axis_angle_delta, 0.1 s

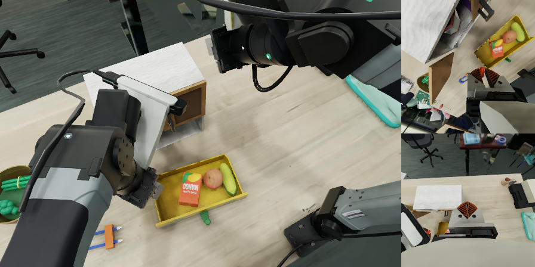R 368 -144 324, 75 -4 -66, -5 -100 0, 0. L 247 104 153, 12 -5 -99, -81 -59 -7, 19. Camera 66 58 659, 41 -21 -89, -46 -89 0

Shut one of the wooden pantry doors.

right position: 0.4 -1.0 0.2; rotation: -0.06 0.39 -0.92 1.1
left position: -1.4 -6.9 -3.1; rotation: 0.12 0.09 -0.99 32.0; gripper: 1.5
